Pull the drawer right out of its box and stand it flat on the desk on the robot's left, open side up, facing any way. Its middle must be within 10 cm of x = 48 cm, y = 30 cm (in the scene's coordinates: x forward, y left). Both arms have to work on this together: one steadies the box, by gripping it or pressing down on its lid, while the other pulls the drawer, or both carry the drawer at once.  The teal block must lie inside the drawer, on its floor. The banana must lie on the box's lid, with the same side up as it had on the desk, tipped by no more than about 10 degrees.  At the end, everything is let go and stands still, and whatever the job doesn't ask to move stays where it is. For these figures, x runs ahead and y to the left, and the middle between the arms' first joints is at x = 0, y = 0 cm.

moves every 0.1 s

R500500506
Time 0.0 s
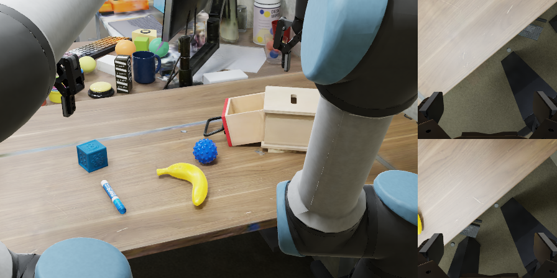C529 R547604500501600501593499463085 L429603455499600499594500465085

R501500521500498500500
R503502545500496500500
R505506572500493500500
R507514599499490500500
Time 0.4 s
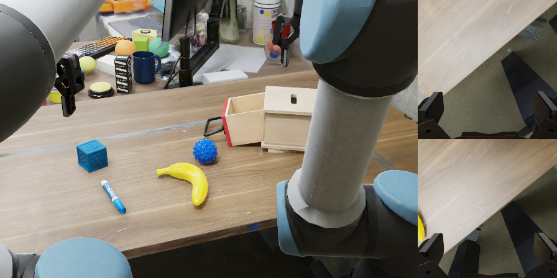C529 R548604509501600501594499466085 L429603455499600499594500465085

R508525621499488500500
R507523599499491500500
R508535607499490501500
R509546611499490501500
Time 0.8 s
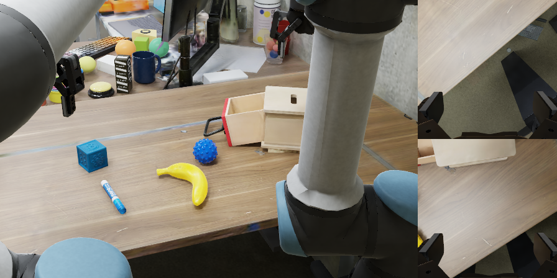C529 R549609535501600500597499474085 L429603455499600499594500465085

R510557617499489501500
R508549592500491501500
R508553586500491500500
R507551573500493500500
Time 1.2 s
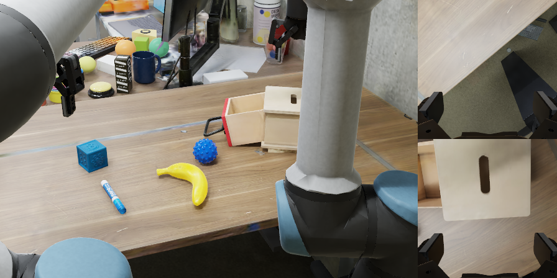C529 R551621560500600500598500482085 L429603455499600499594500465085

R506543558500494500500
R504532540500496500500
R503521524
R502512512
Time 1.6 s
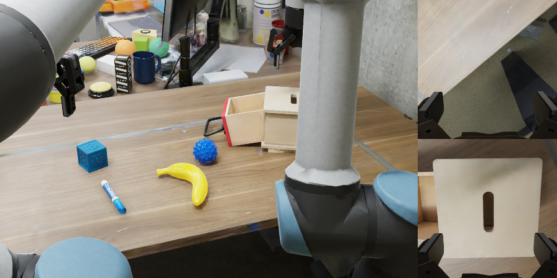C529 R552629571500600500599500486085 L429603455499600499594500465085

R501507506
R501504503
R501502501
hold
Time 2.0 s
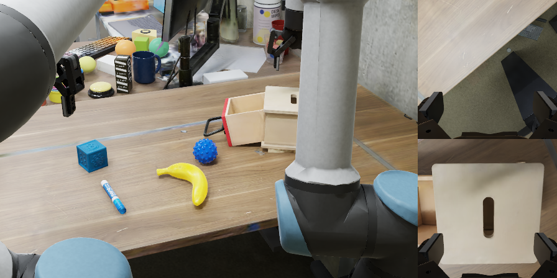C529 R552631572500600500599500487085 L429603455499600499594500465085

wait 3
L501499503
L505496514500499499500
L510492530
L518487550500497497500
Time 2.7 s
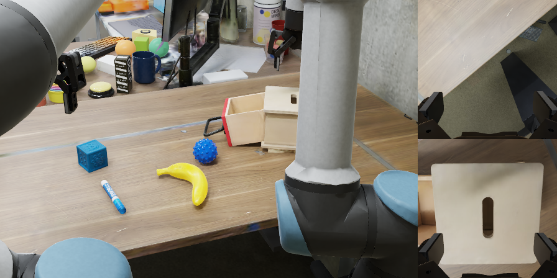C529 R552631572500600500599500487085 L430602458500600499594500466085

L526484572501496496500
L535484593501495495500
L545487612501494494500
L555493629500494493500
